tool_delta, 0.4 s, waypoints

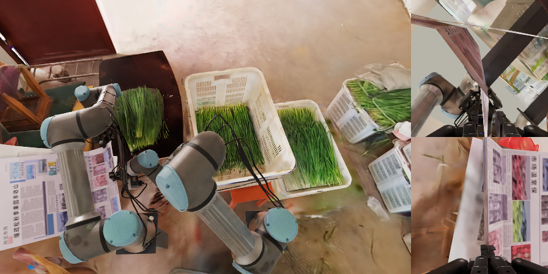R -422 1089 340, -69 72 -5, -68 -67 -29, 3. L -492 1078 515, 48 -3 -88, 67 66 34, 25. Camera 1248, 2 88 47, 100 -2 0

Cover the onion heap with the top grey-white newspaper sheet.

R501500500500500500498 L479462476488493492512
